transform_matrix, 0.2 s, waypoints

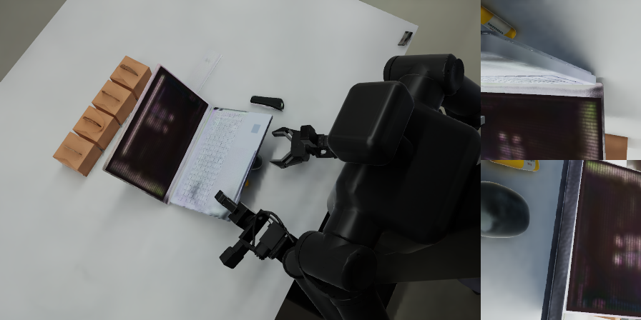R 261 -73 48, 85 35 -40, 38 -92 0, 88. L 294 159 132, 79 -28 -54, 58 8 81, 63. Camera 135 360 1325, 14 -26 -95, -87 -48 0
right matrix: 0.365 0.381 0.849 0.261 0.154 -0.925 0.348 -0.073 0.918 0.004 -0.396 0.048; gripper: 0.088
left matrix: 0.180 0.582 0.793 0.294 0.958 0.078 -0.275 0.159 -0.222 0.810 -0.543 0.132; gripper: 0.063

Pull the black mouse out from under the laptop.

right matrix: 0.371 0.383 0.846 0.254 0.157 -0.924 0.350 -0.062 0.915 0.003 -0.402 0.047
left matrix: 0.180 0.582 0.793 0.294 0.959 0.077 -0.274 0.160 -0.220 0.809 -0.545 0.132; gripper: 0.062
